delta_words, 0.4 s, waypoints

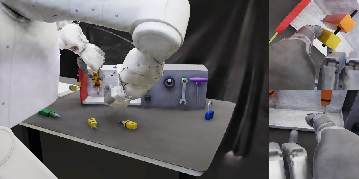R -67 313 983, -16 -1 99, 69 -72 11, 28, tips -44 -81 196, -41 -116 195, -23 -77 97, -3 -80 91, 15 -86 82. L -176 273 1081, -8 76 65, 99 14 -4, 22, tips -41 84 196, -41 114 196, -20 77 100, 0 78 93, 19 82 85. Camera 397, 0 29 96, 100 0 0

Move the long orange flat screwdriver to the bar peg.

R right 0 close 1t500500500i500500500m500500500l500500500 L right 1 away 6 tipaway 0 close 22t500500500i500500500
